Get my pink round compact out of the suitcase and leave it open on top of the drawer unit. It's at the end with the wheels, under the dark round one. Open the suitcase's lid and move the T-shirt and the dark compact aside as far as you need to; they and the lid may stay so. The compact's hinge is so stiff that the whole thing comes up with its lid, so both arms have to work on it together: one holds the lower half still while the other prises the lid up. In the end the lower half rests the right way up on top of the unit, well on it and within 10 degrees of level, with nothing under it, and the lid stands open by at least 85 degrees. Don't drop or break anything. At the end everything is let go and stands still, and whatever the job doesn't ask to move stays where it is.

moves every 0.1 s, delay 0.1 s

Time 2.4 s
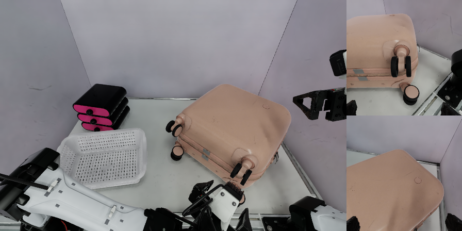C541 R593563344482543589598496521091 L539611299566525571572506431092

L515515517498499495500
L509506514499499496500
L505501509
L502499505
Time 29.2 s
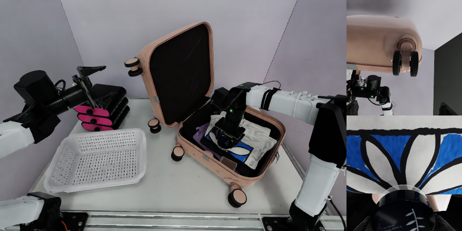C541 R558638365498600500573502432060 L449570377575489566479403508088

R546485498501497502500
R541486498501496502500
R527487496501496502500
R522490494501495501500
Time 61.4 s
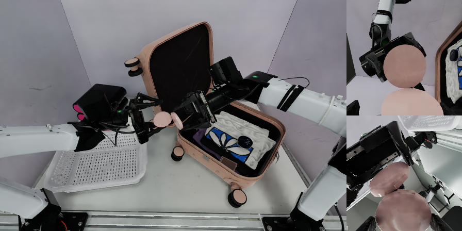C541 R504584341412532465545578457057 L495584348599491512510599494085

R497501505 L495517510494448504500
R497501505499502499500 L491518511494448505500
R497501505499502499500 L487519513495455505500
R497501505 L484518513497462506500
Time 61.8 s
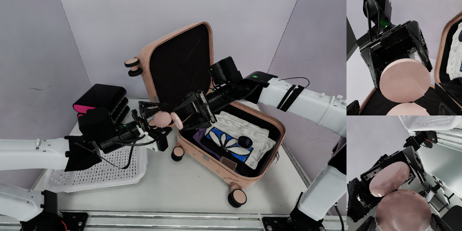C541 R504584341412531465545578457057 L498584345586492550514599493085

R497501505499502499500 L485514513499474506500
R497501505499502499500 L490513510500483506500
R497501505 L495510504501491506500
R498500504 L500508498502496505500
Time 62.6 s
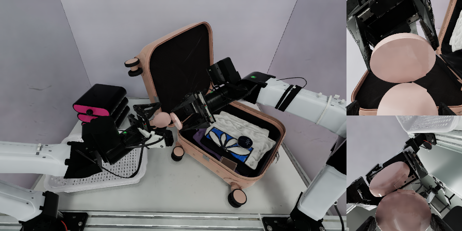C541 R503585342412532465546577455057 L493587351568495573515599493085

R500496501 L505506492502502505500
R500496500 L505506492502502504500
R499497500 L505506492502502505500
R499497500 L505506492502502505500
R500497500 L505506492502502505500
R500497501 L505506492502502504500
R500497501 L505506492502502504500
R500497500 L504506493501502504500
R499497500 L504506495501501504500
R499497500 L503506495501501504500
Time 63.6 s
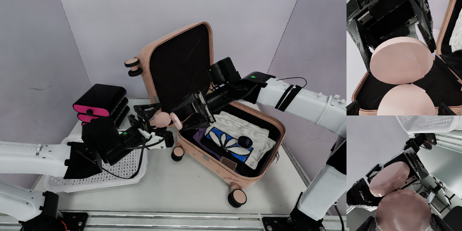C541 R503585342412533465546577455057 L494587350568495573514599494085

R500497500 L503505495501501503500
R500497501 L503505495501501503500
R500497501 L503505495501501503500
R500496500 L503505495501501503500
R499496500 L503505495501501503500
R499497500 L503505496501501503500
R500497500 L502505498
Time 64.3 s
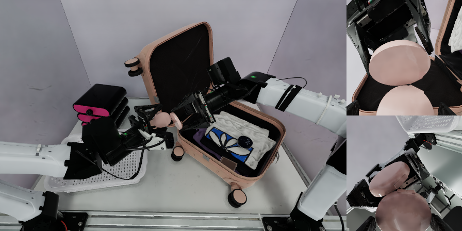C541 R503585342412533466546577455057 L494587349569495572513599494085

R500497501 L501505499
R500497501 L500504499
R500497500 L500504499
R499497500 L500503500
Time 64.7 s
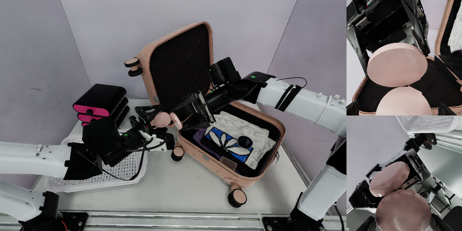C541 R503585342412533466546577455057 L495587349569496572512599495085

R499497500 L500505499500500501495
R500497500 L501508498500500501495
R500497501 L501508498500500501490
R500497501 L500507499500500501493
R500497500 L499505500500500500489
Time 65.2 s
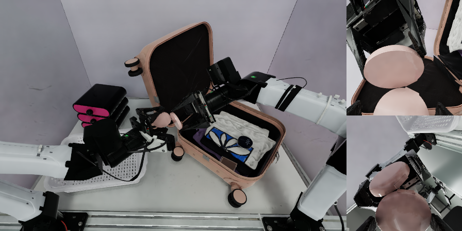C541 R503585342412533466546577455057 L495588348569496572511599495077

R499497500 L498504500500500500493
R499497500 L498504500500500500489
R499497500 L498504500500500500489
R500497501 L498504500500500500489
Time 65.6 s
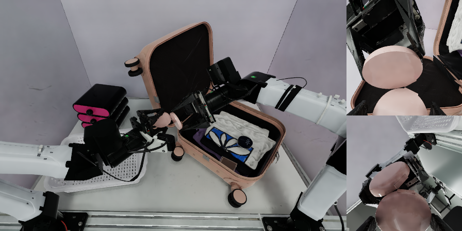C541 R503585342412533466546577455057 L495588348569496572510599495064

R500497501 L498504500500500500489
R500498501 L498503500500500500489
R500498500 L498503499500500500494
R500497500 L499503499500500500494
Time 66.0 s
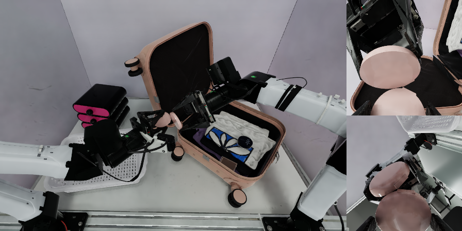C541 R503585342412532466546577455057 L495589348569497572510599495058

R500497500 L499503499500500500494
R500497500 L499503500500500500504
R500497500 L498503500
R500497500 L499503500
R500497500 L499503500
R500497500 L499502500
R500497500 L499502500
R500497500 L499502499
R500497500 L499502499
R500497500 L499503499
R500497500 L499502500
R500497500 L499503499
R500498500 L499502500
R500498500 L499502499
R500498500 L499502500
R500498500 L499503499
R500498500 L499502499
R500498500 L499502499
R500498500 L499503500
R500498500 L499502500
R500498500 L499502500
R500498500 L499503499
R500498500 L499503499
R500498500 L499503499
L499503500
R500498500500500500529 L499503500
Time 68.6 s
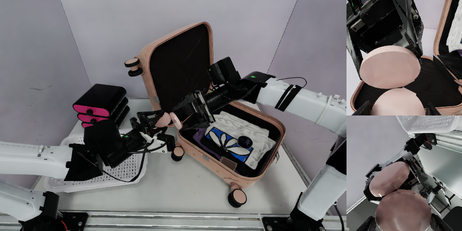C541 R503585342412532466546577455057 L495589348569496572511599495058

R501498500500500500529 L499503499
R501499500500500500522 L500502499
R503505498
R507507499
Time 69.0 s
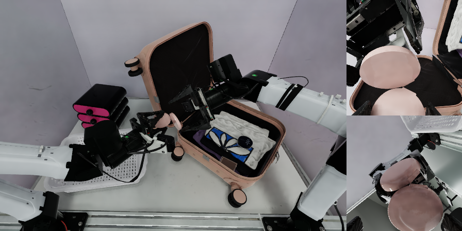C541 R503582343411531467544578455084 L495589348569497572510599495058

R511506500
R519503500499501498500 L498501499
R526500499500502497500 L497501499
R534498493500506497500 L488504497499500499500
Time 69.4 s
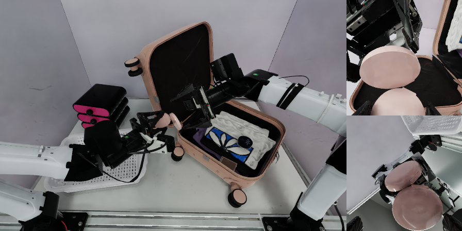C541 R504581345410530469542578454084 L495590348569497572510599495058

R539498486499510497500 L479504496
R539503482498513496500 L463504503496496493500
R535506485497517495500 L451500512492493488500
R525511494498516495500 L440500528486489482500
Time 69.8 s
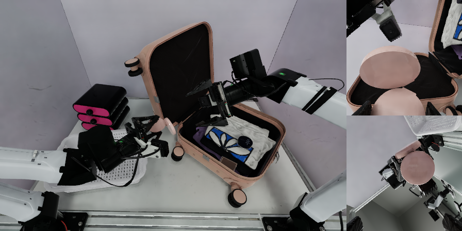C541 R515575342407528478536580451084 L489593348568498573510599493058

R518517500497514494500 L435503539482486479500
R509522505497510494500 L434507543479486477500
R504526507496506493500 L437512542477487476500
R502526507497504493500 L439515541476489476500
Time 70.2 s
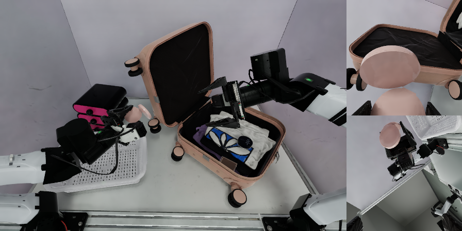C541 R520572339404527488529580448085 L467592360553496585531594485058

R502525505497503493500 L441516539475490476500
R502525504497502494500 L442516539475491475500
R501525504498502494500 L444516538475491474500
R501525503498502494500 L449511541476491473500
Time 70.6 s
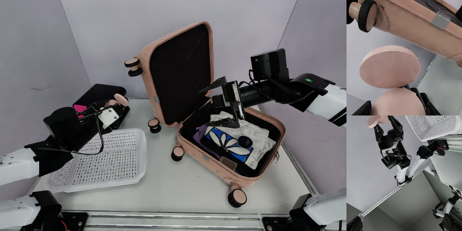C541 R521572340404527489529580447085 L445597375535505593554580475058

R501525503498501494500 L454504545477491471500
R501526503498501493500 L463501553478490470500
R502525502498501493500 L467502558478489469500
R502525502498501493500 L470503562478487469500
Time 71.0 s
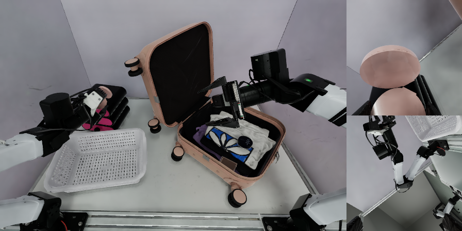C541 R521572340404527490528580447085 L428601391522520595576558470058

R502525502498501493500 L469503565478486469500
R501525502498501493500 L468502565478484469500
R502525502498501493500 L467503564478484470500
R502525502497501494500 L472510557480485473500
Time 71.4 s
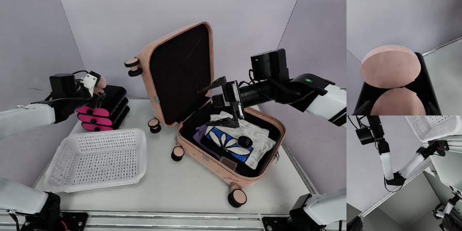C541 R521572340404527490528580447085 L417603412514536593592530475058

R501524501497501494500 L476516550481487476500
R501524501497501494500 L486525536486492483500
R501521501498501494500 L494529527490495488500
R501520501498501495500 L498526516495498492500
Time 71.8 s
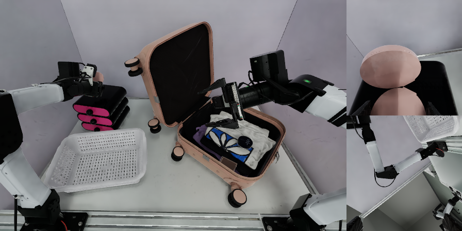C541 R521573341405528490529579447085 L410610429509548587598509484058

R501520501498500495500 L500519513499499495500
R501519500498500495500 L500507510502500496500
R501519500498500495500 L499501508504500497500
R501519500498500495500 L499502505503500497500
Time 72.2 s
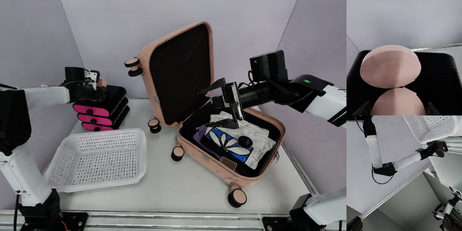C541 R521573341405528490529579447085 L410618431510552585599505485058

R501519500498500495500 L499504503502500497500
R501519500498500495500 L499505502
R501518500498500495500 L499503502
R501515500498500496500 L499503501
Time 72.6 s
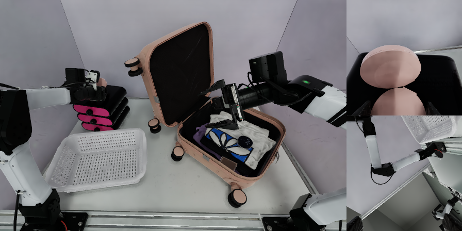C541 R521575341405530490530579446085 L410618432510550586599505486058

R501509501499500497500 L499503501
R500506501 L499503501
R500505501 L499503501
R499504501 L499503501
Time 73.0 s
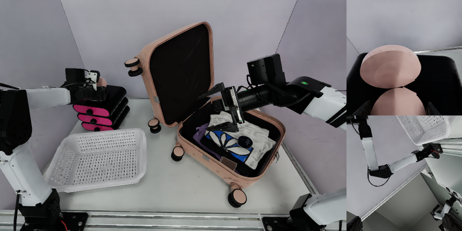C541 R521577340406532490532578446085 L410618432510550586599505486058

R499504501 L499503501
R499503501 L499503500
R499503501 L498503500
R499503501 L498503500
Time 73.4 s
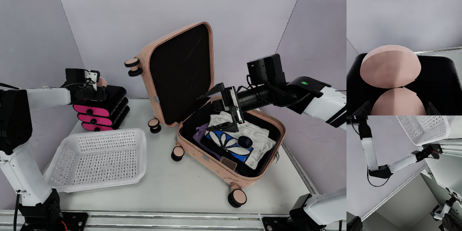C541 R521577341406532490532578446085 L410618433511550586599504485058

R499503501 L498503500
R499503501 L498503500
R499503501 L498503499
R499502501 L498503499
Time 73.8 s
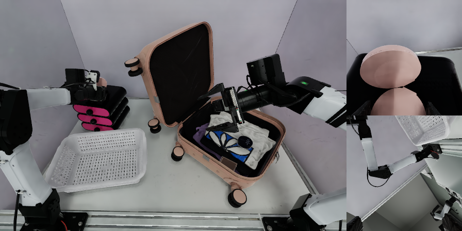C541 R521578341406532490532578446085 L410618433511549586599503485058

L498503499
L498502499
L497502499
L498503499
L498503499
L498503499
L498503499
L498503499
L498503499
L498503499
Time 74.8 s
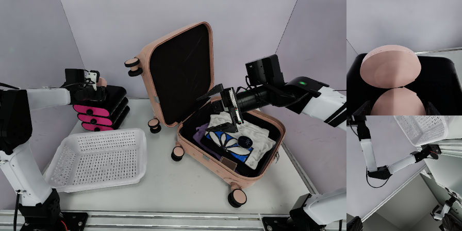C541 R521578341406533490533577445085 L410618433512549586599503485058

L498502499
L499502499
L499502499
L500502499
L499502499
L499504499
L500506499
L500508499
L500500500500500500500
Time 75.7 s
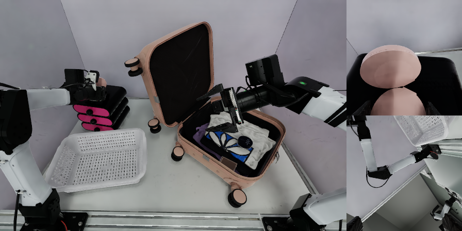C541 R521578341406533490533577445085 L410618433512549587599502485058

hold
hold
hold
L500500500500500500525
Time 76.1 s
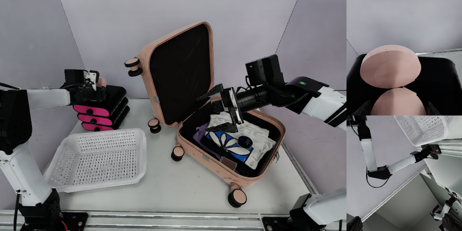C541 R521578341406533490533577445085 L410618433512548587599502485058

L500500499500500500525
L500500499500500500519
hold
hold
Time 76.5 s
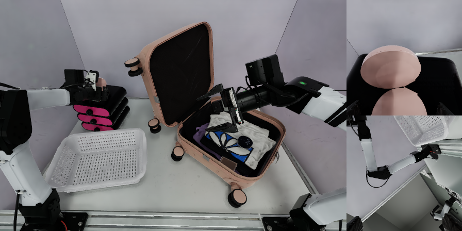C541 R521578341406533490533577445085 L410618433512548587599502486081

hold
L500495493
L500490488
L498480474
L496469461
L495458452
L494450451
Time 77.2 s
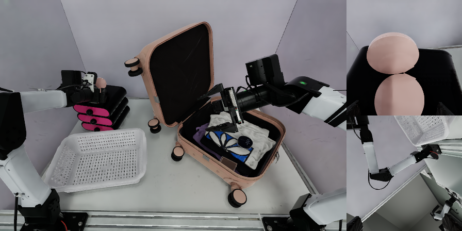C541 R521578341406533490533577445085 L409616426511550586599502486081

L496457460
L498471468
L500489480
L501499487497502501500
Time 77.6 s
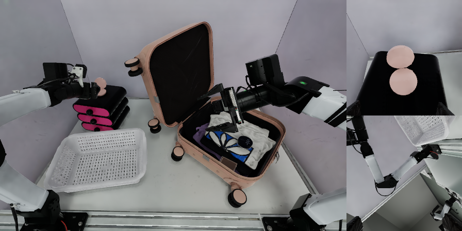C541 R521578341406533490533577445085 L407603416511546588599502487081

L501500491497501501500
L501496494
L501493495
L501491496
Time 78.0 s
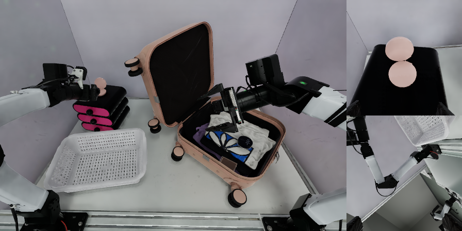C541 R521578341406533490533577445085 L407605414511550586599501487081

L501490497
L501489497502501501500
L501489497503501501500
L501489497503501501500
L501489497503501501500
L501489497503501501500
L501489497503501501500
L501489497503501501500
L501491498
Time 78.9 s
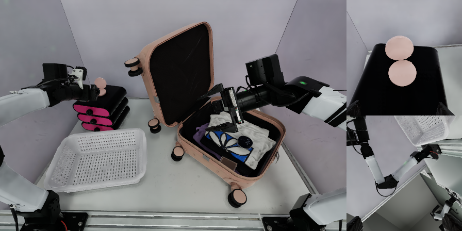C541 R521578341406533490533577445085 L407605414511550586599501487081

L501495499
hold
hold
hold
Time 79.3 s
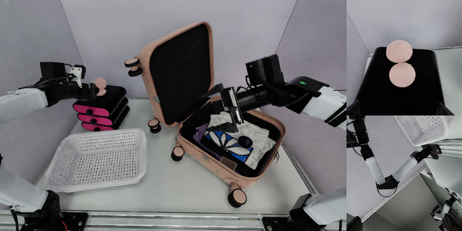C541 R521578341406533490533577445085 L407602413511548587599502486081

hold
hold
hold
hold
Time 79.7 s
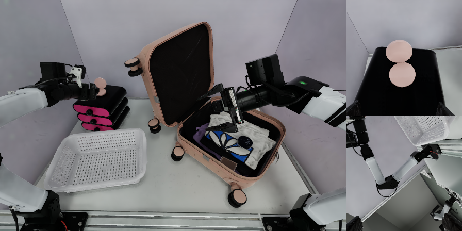C541 R521578341406533490533577445085 L407603413512548587599502486081

hold
hold
hold
hold
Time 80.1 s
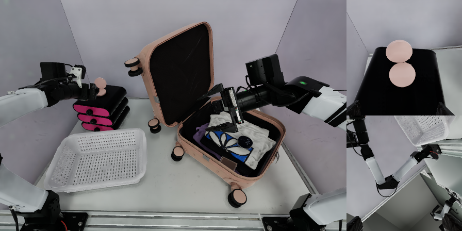C541 R521578341406533490533577445085 L407602413512548587599502486081

hold
hold
hold
hold
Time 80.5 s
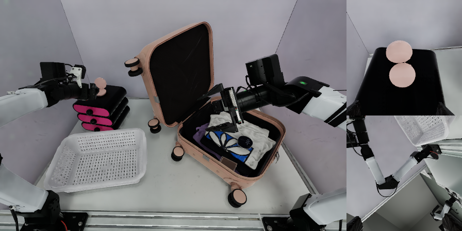C541 R521578341406533490533577445085 L407602413512548587599502486081

done
